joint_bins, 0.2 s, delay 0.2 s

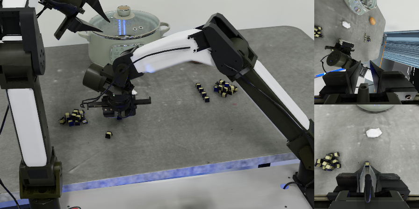R joints 61 135 107 -44 32 59, 338 104 23, 57 -4 -82, -7 -100 -1, 12. L joints -9 84 97 -76 42 -36, 293 136 312, 21 -71 -67, 19 -64 74, 26. Camera -756 208 748, 83 -16 -53, -19 -98 0

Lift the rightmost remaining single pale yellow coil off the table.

121 105 104 147 108 95 0 128 128 128 128 128 128 75
